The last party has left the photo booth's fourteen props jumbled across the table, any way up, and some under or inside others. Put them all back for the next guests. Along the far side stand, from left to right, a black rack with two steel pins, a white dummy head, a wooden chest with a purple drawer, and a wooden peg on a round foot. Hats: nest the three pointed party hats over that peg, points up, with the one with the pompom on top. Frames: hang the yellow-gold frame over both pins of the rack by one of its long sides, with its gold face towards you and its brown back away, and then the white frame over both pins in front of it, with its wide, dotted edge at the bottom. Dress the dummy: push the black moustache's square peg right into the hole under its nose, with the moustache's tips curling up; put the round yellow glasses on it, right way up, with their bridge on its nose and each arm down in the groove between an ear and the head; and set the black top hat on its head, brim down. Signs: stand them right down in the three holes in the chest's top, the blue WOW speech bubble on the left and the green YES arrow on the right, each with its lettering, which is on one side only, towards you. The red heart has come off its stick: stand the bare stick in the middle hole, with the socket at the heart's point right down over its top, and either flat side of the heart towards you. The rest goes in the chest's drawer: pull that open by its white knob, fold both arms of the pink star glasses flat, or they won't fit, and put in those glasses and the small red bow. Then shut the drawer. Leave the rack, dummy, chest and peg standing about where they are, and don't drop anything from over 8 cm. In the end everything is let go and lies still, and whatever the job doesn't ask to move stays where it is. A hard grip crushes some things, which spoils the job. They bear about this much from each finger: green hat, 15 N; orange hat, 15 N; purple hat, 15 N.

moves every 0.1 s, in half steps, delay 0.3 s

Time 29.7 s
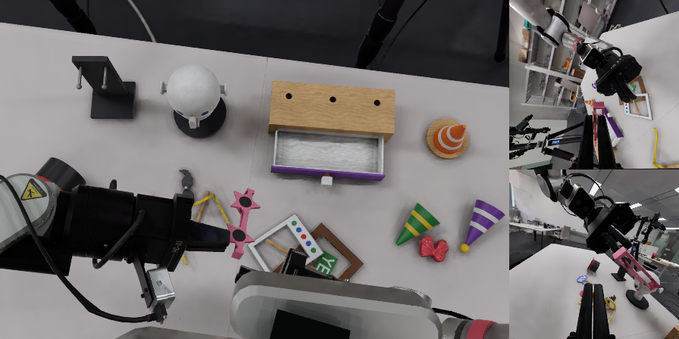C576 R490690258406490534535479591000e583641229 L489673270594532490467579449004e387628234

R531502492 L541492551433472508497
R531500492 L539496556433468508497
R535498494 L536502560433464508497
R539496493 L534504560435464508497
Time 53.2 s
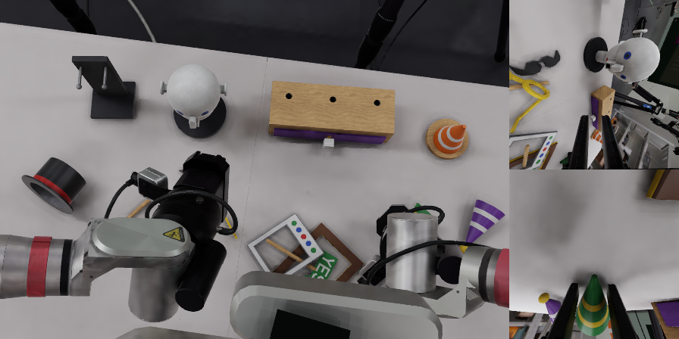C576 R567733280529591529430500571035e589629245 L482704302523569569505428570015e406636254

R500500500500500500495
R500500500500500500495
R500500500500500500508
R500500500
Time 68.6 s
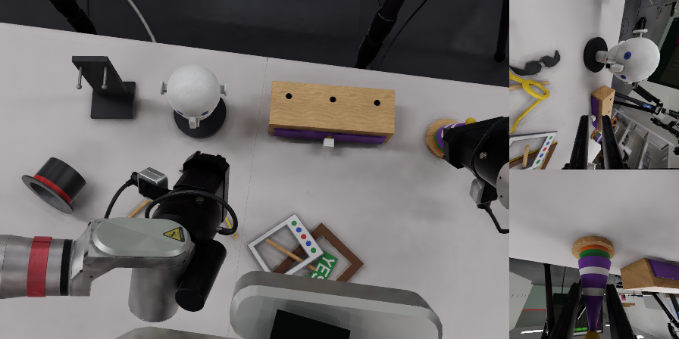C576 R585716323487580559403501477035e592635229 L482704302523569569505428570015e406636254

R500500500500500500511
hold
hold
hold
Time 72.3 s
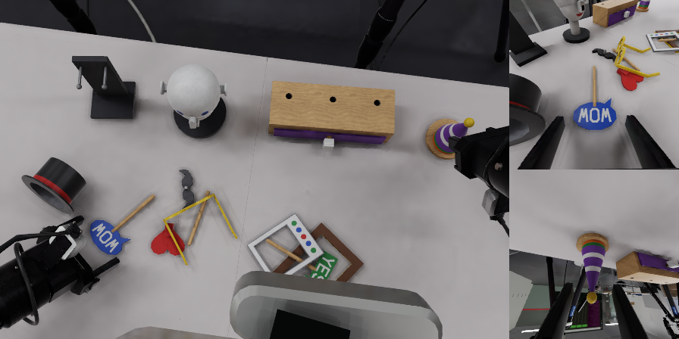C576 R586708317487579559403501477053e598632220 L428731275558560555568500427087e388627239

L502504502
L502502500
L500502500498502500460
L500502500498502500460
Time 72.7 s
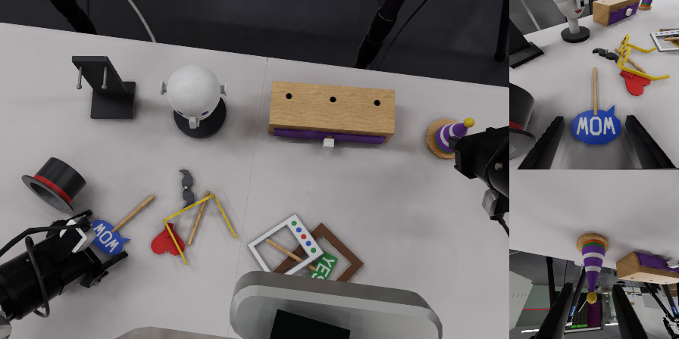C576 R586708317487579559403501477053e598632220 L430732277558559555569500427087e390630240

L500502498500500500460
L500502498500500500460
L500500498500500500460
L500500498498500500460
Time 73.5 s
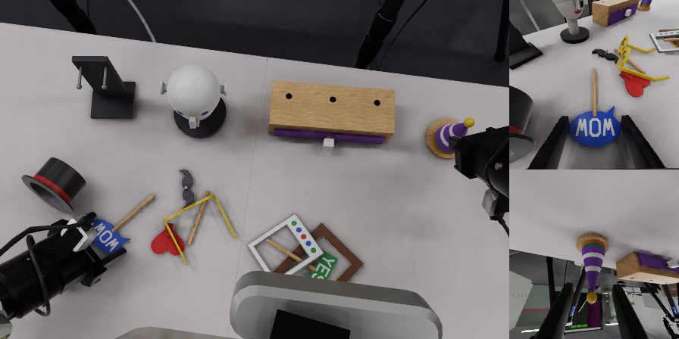C576 R586708317487579559403501477053e598632220 L430732277559559555568500427073e390629240

R500498498 L500492500
L500482500
R500500498 L500458504502502502490
R500498496 L503440508504504501490
R500496496 L523426519511520511490
R499496494 L542420531519538520490
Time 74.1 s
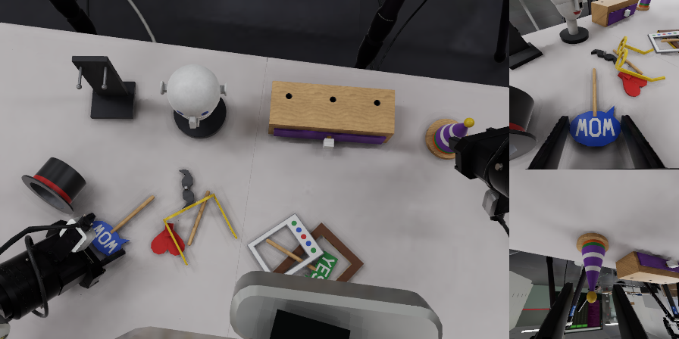C576 R586708316487580559403501477053e599632220 L430729277559561554567501426073e387625241

R499496494 L558418545523550525490
R499496492 L565422550528558529490
R499494492 L569428554528558529490
R499494490 L567436552528554531490
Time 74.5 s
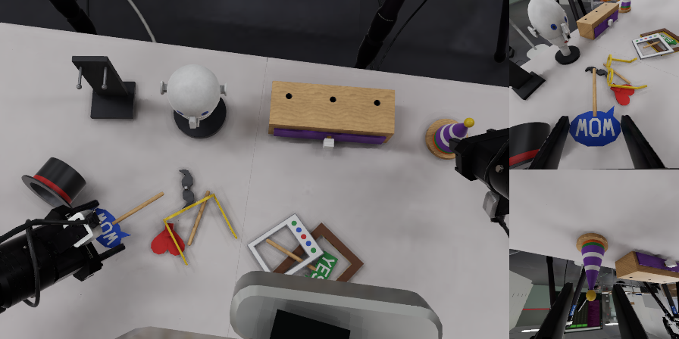C576 R586707315487580559403501477053e599631219 L437714281562564545544518412073e380612244

R499492488 L558448547525542525490
R497492488 L547460538520532518490
R496490486 L549468540521532520490e509532489
R498490486 L558466547525536525490
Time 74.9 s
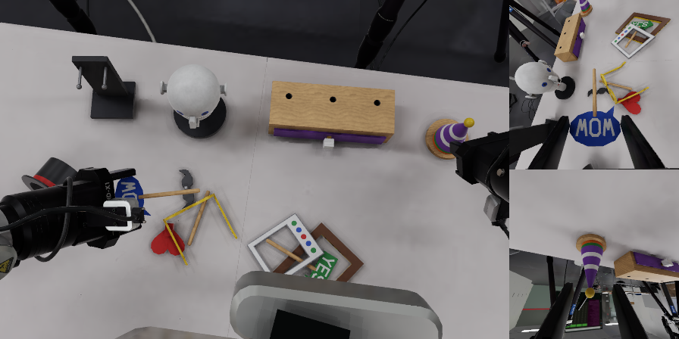C576 R586706313487579559403501477053e600631217 L450702291562571533500541409073e379607248

R498490484 L574464561532542530490
R498490484 L586466572536548534490
R498492486 L594468577539548535490
R498492486 L594476575539546535490
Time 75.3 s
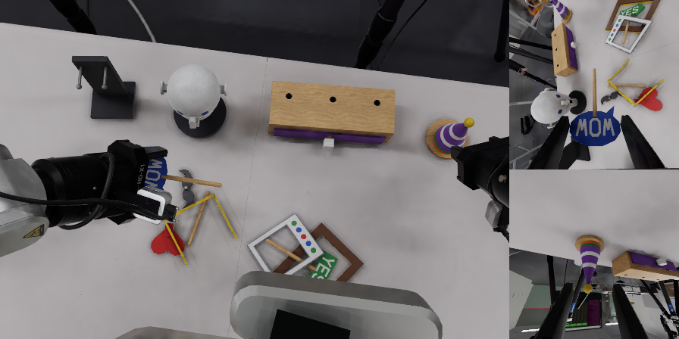C576 R585704311487579559403501477053e601630214 L461698299555579529467552421073e383614249

R497492488 L594478571539544537490
R497492488 L593476569537542542490
R499492490 L597474564538540546490
R499494490 L595472563538538550490e625510563
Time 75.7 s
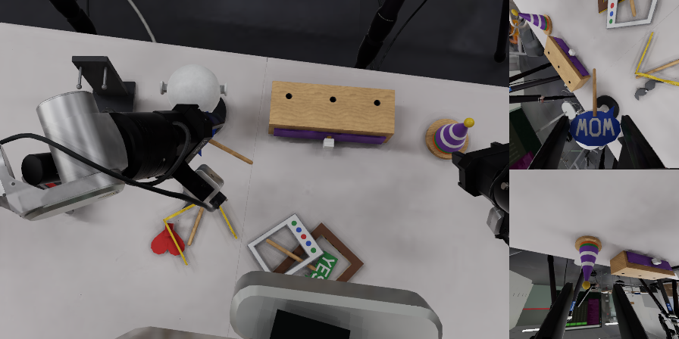C576 R585702308487580559403501477053e602629211 L479693314542584535429554455073e399621264

R499496492 L594472555537534552490e636502555
R499496492 L591472553537530554490
R499496494 L581482552532526548490
R500496496 L569494554527522541490
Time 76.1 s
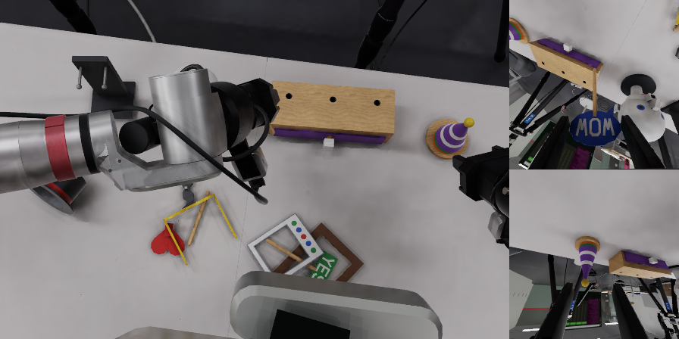C576 R585701306487580559403501477053e602628209 L498689327521585549405529490073e424623277

R500498498 L536508544515512522490
R500498498 L514516532505504505490
L500512518e513488504
L502500504e505488507
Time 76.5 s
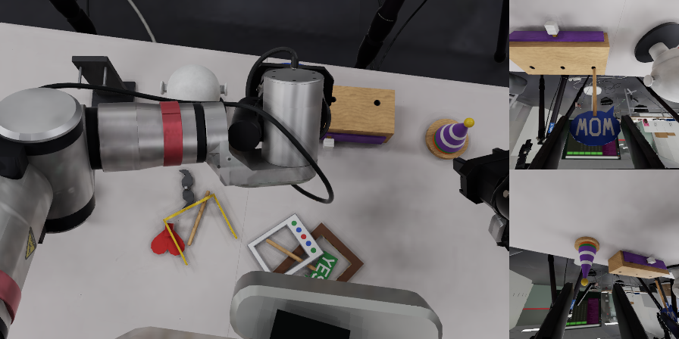C576 R585700305487579559403501477053e603628208 L511688337506579561400501509073e446621281

L502494504
L502496504
L502496502
L502496502
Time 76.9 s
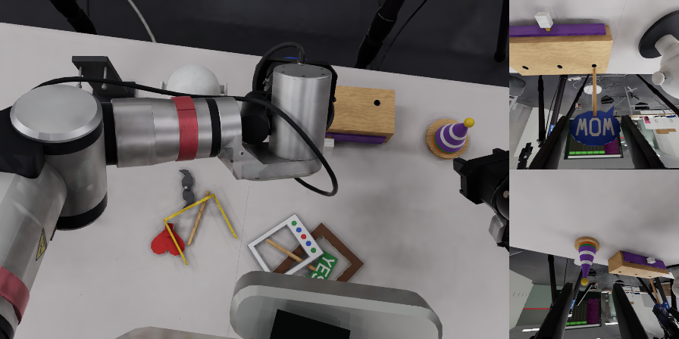C576 R584700305487580559403501477053e603628208 L511690339505579562400500508073e449620282

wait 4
L498504498498498498490
L496506497498496496490
L496508499
L498508500
L498508500
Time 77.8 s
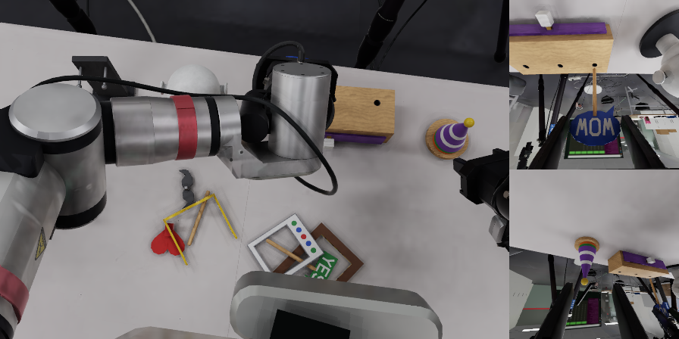C576 R584700305487580559403501477053e603628208 L511690339506579561400501507073e449620282

L502510498
L502514498e506494503
L500516500e506494503
L498514502
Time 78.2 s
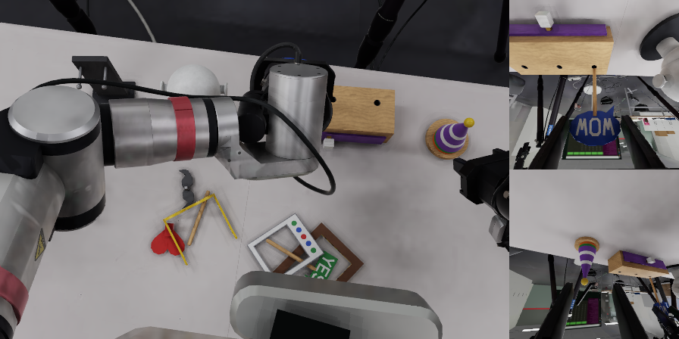C576 R584700305487580559403501477053e603628208 L511691339506579561400502507073e449620282

L500518500
L500518498
L500514498
L500508500
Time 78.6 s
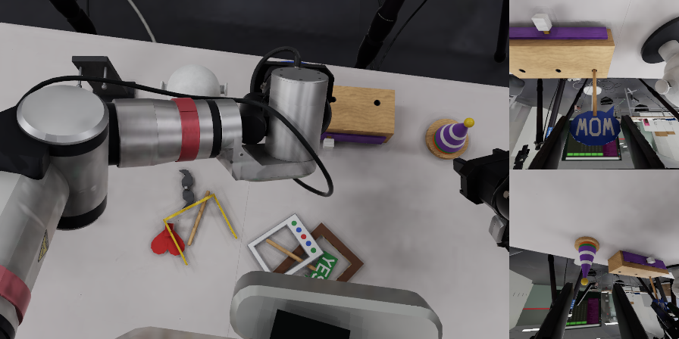C576 R584700305487580559403501477053e603628208 L511695339506579561400502507073e450620281

L500504500
hold
hold
L500502498500500500516
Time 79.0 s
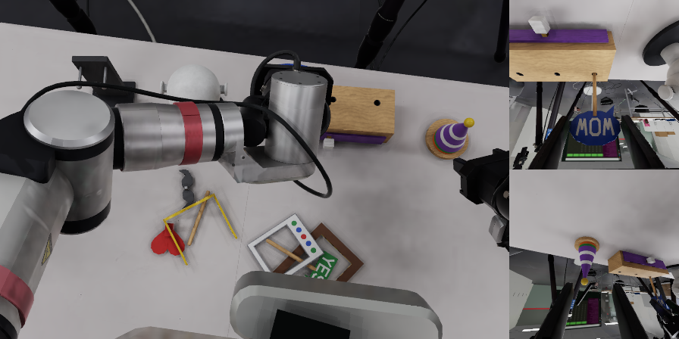C576 R584700305487580559403501477053e603628208 L511696339506579561400502507073e451621281

L500502498500500500517
L500502500500500500513
hold
hold
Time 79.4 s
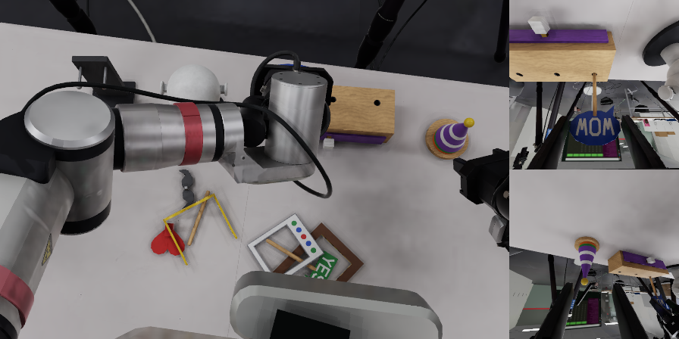C576 R584700305487580559403501477053e603628208 L510697339506579561400502507086e451621281

hold
hold
L499492492
L498484486
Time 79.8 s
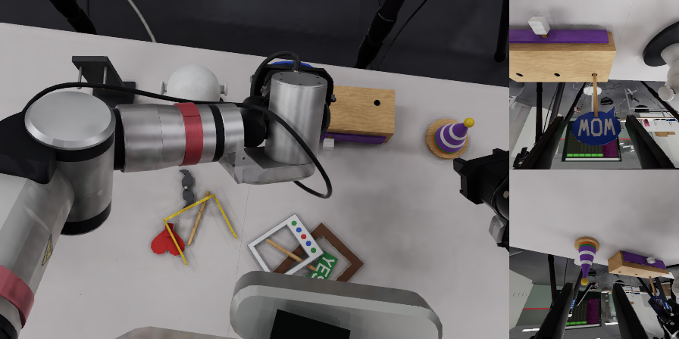C576 R584700305487580559403501477053e603628208 L511697339506579561400502507087e450621281

L497468476498502500500
L496454468
L476450467478520505493
L452456468457540511493
L437460480455548510486
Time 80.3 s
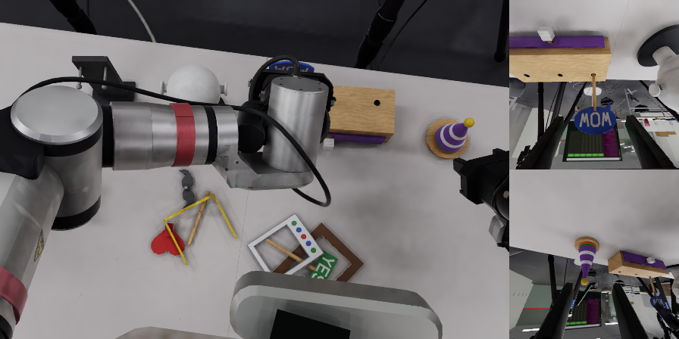C576 R584700305487580559403501477053e603628208 L510691333506579560400501508087e444618283

L439468477457552507489
L428484471464556501485e420452504
L425494465468558490489
L418516454480558484485
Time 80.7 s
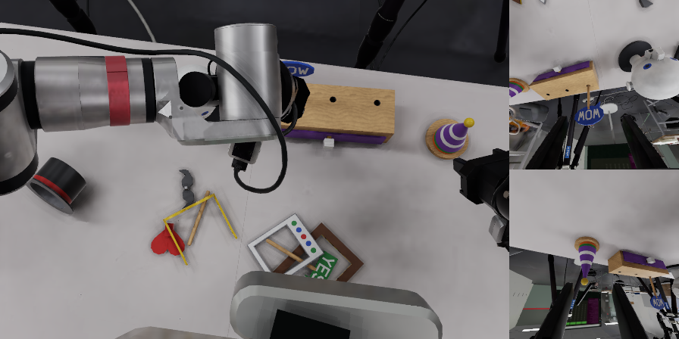C576 R584700305487580559403501477053e603628208 L498685326514596526410501543072e429609287

L419530452489558477490
L414552442499554480486
L414564440510550481490
L415580434518546486487
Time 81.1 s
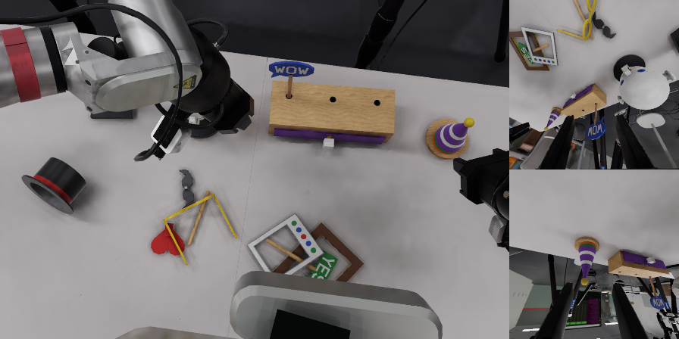C576 R584700305487580559403501477053e603628208 L482687316530595500441519578053e411604283

L420586440527538489491
L432592442527534491489
L443594447525530491493
L474574471513516494500e498548466
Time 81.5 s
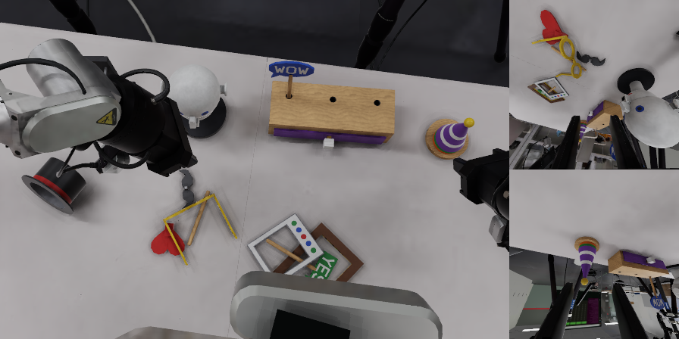C576 R584700305487580559403501477053e603628208 L465702305542591502475510596036e397609272

L505552489e518544486
L515520506
L502506502
hold
